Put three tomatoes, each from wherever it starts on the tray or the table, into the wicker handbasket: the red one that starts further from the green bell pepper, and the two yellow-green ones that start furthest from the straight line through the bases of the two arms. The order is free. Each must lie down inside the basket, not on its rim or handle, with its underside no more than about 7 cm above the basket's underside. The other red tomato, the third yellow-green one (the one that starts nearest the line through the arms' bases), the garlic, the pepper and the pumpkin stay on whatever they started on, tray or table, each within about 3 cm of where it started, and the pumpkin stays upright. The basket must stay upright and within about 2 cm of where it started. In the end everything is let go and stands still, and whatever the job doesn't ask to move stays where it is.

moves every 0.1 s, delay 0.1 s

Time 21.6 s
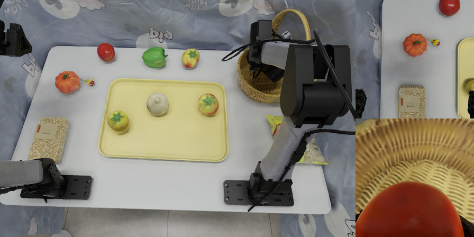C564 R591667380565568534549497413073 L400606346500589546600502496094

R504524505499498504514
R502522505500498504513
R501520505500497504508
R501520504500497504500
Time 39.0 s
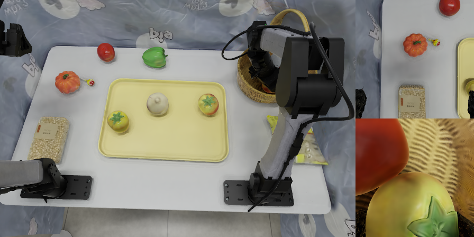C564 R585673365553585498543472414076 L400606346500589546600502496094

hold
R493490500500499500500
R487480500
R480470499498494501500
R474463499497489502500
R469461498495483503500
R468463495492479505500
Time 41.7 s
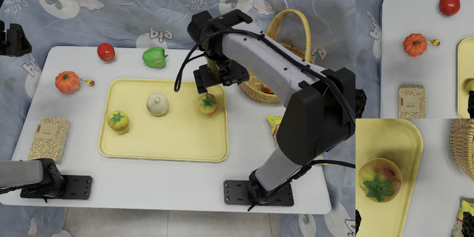C564 R534647346523596514595475516094 L400606346500589546600502496094

R473515491495488509500
R476514494496489509500
R480515496496490508500
R481516495496490508500
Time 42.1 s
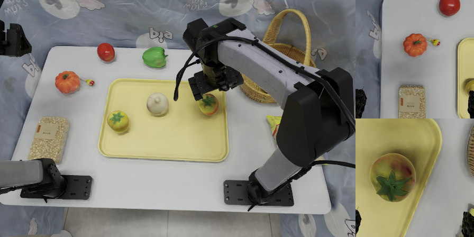C564 R530652344519597513593478528094 L400606346500589546600502496094

R482515496496491508500
R482514496496491507500
R482513496496492507500
R482513496496492507500
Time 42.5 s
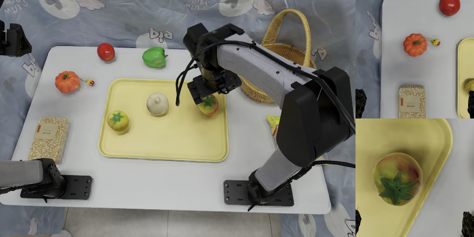C564 R529655343517598512592480534094 L400606346500589546600502496094

R483513495496493507500
R484511495496494507500
R484509496496496506500
R485507496496497506500
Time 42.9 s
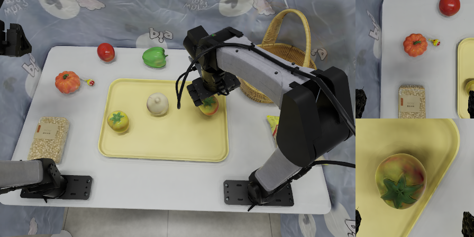C564 R528657343515598512590482539094 L400606346500589546600502496094

R485506496496497506500
R486506496496497506500
R486506496497498506500
R488506497497498505500
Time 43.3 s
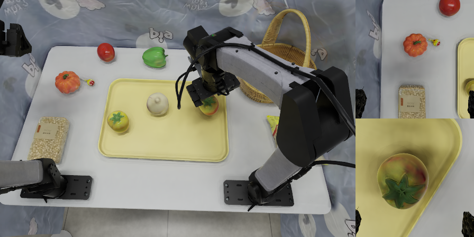C564 R528657343513598512590483540094 L400606346500589546600502496094

R491505497497499503500
R494505497
R498505498
R499504500
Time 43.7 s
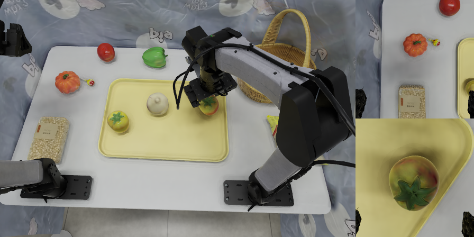C564 R525658342509599510590487542094 L400606346500589546600502496094

R501502500
hold
hold
hold
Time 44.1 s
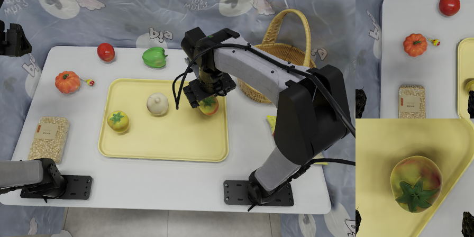C564 R525659342509599509590488542094 L400606346500589546600502496094

hold
R502509502
R503520503
R504531503
R505537504
R504536506
R504532509
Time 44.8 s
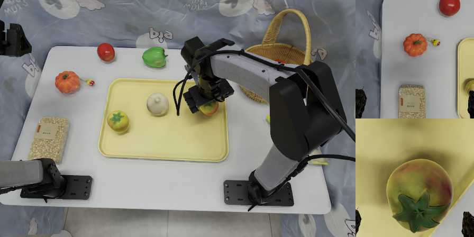C564 R525668342511599508590487542094 L400606346500589546600502496094

R504525510503501501500
R503520509503501501500
R503512507
R503507505
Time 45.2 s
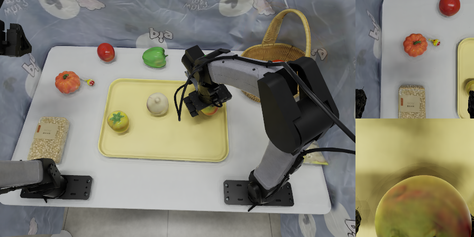C564 R525676343510599509590487542094 L400606346500589546600502496094

R504504503501500501495
R505504501500500500495
R506504499499500500490
R506503499499501500490
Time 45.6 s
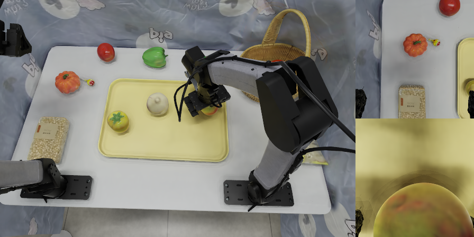C564 R525676344509599510590487542088 L400606346500589546600502496094

R505502499499501500490
R503501499499500500490
R501488500500502500490
R500475499501504499490
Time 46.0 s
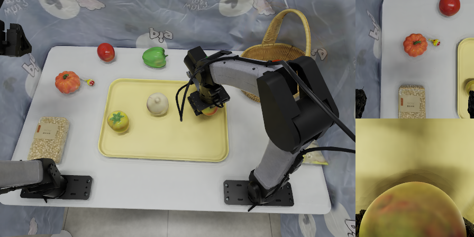C564 R527677344510599510590487541072 L400606346500589546600502496094

R502462502503512499490
R503451505505519499490
R503457504505516500495
R505468501504511499495
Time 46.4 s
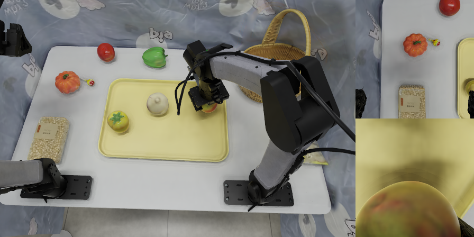C564 R526671345510599509593488534066 L400606346500589546600502496094

R507480497502507498495
R506484498502505497505
R505484501503504498500
R504484502504503498500
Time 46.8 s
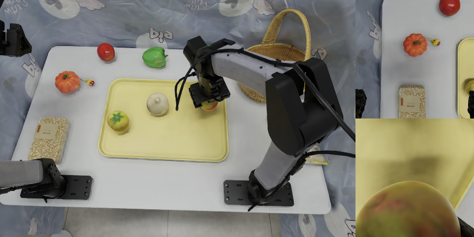C564 R526669344510599508595488529066 L400606346500589546600502496094

R503484503504502499500
R502487503504502499500
R501493502
hold
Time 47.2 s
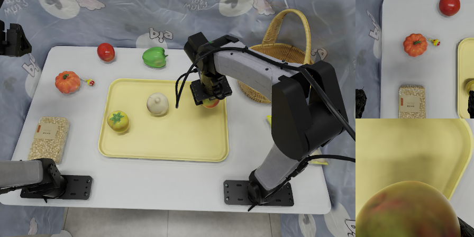C564 R527665345511599511596486526066 L400606346500589546600502496094

hold
hold
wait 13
R505492504501506500500
R510483508503513500500
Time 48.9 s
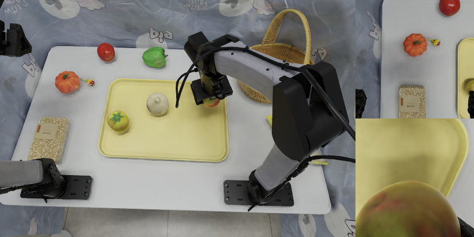C564 R527664345512599512596485525066 L400606346500589546600502496094

R515475513505519499500
R522471516506524499500
R527472515505526498500
R529473513504526498500
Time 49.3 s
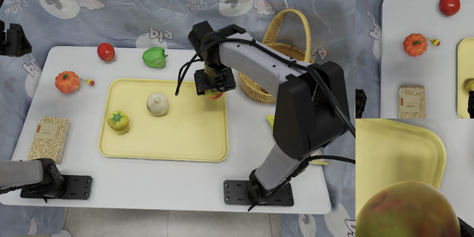C564 R530658350513598515599486508066 L400606346500589546600502496094

R530475513504526497500
R530477513504526497500
R530480513503527497500
R531483513502527497500
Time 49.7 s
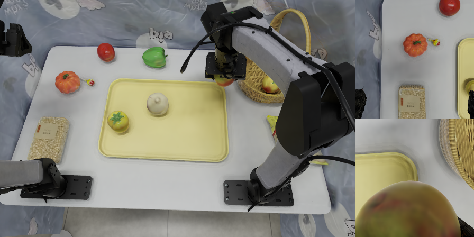C564 R537650356516597519598486485066 L400606346500589546600502496094

R532488514502527497500
R533491513502526497500
R535497513502526497500
R536503515502526497500
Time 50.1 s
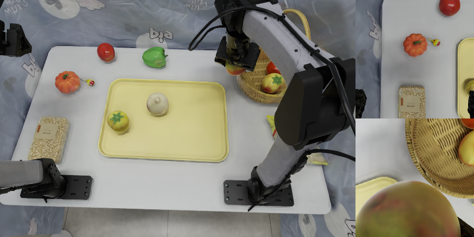C564 R547643363522596519589488456066 L400606346500589546600502496094

R535511514503527497500
R534517514503527497500
R531522514504526497500
R530526515506526497500
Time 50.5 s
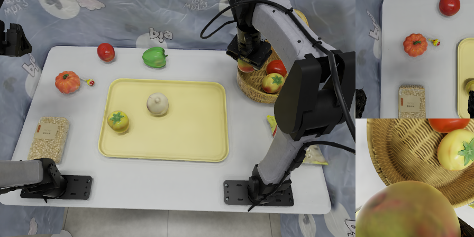C564 R557646366528595515575488435066 L400606346500589546600502496094

R527530515507526497500
R526534513507527497500
R525538511506527497500
R525540510506527497500
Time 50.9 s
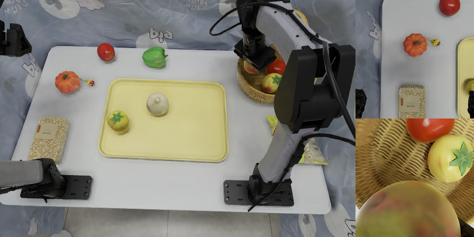C564 R564653370533594513556492418066 L400606346500589546600502496094

R524539508506525497500
R521536507506521497500
R518531506505517497500
R514523504503512497500
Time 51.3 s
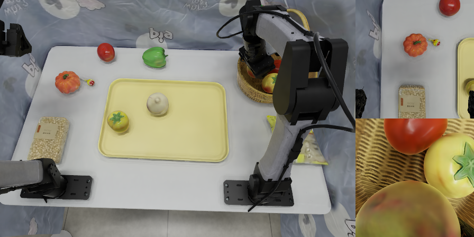C564 R569663372536593510536496407066 L400606346500589546600502496094

R512521503502508497500
R512520501500505498500
R512521499499504498500
R512521498498503498500
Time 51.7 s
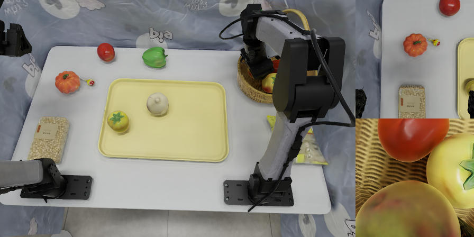C564 R571666374537592511530500405066 L400606346500589546600502496094

R510521498498503498500
R509521498498502498500
R509521498498502498500
R509520497497502498500
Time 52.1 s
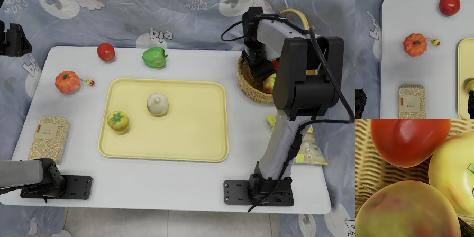C564 R573668374537592511529500404066 L400606346500589546600502496094

R508517497497502498514
R507514496497501498513
R507512495497501498508
R507512495497501498500
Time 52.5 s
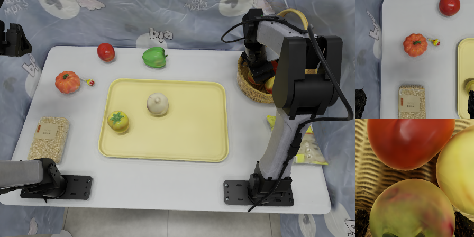C564 R573671375537592511528500404079 L400606346500589546600502496094

R506512494497501498500
R505511495497501498500
R503507497
R502503499
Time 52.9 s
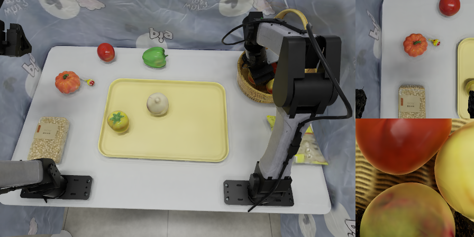C564 R575673374538592509527499404079 L400606346500589546600502496094

R500502499
R499502499
R499502499
R499502499
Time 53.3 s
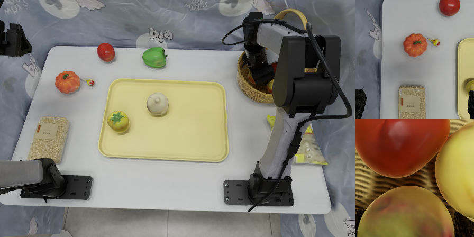C564 R575673374539592509527498404079 L400606346500589546600502496094

hold
R499498501
R499497501
R499497501
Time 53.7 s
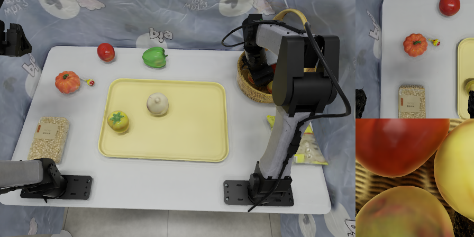C564 R575674373539592508527497404079 L400606346500589546600502496094

R499497501
R499497501
R499497501
R499497501
R499497501
R499497501
R499497501
R499497501
R500497501
R500498501
R500498501
R499498501
R499498501
R499498501
R500498501
R495488500
R491478499
R486467498
R481459497
R478458494
R478460490
